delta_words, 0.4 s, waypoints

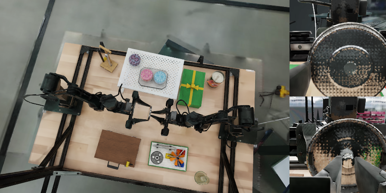R 38 947 177, -97 -12 19, 19 1 98, 11. L 12 945 182, 98 0 -20, -20 1 -98, 66. Camera 1147, 0 96 27, 100 0 0

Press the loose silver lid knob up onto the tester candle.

R right 0 tipright 1 close 11 L right 0 tipleft 1 open 14
